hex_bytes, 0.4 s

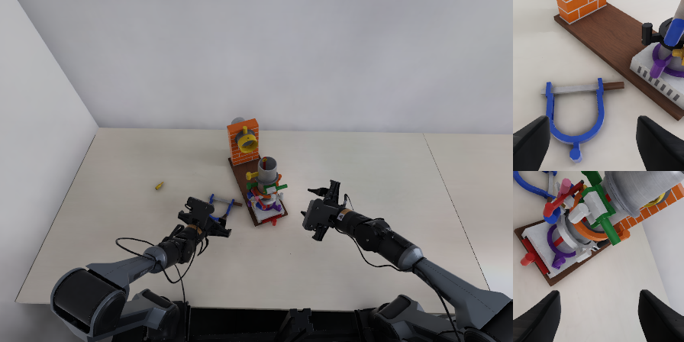R 148 725 392, -48 57 66, 29 -61 74, 60. L -135 822 404, 27 61 74, 93 2 -36, 65. Camera 929, 0 82 57, 100 0 0

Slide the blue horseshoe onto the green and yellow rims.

8BD8D67E26538DA6956315BB78384087270776FAC1
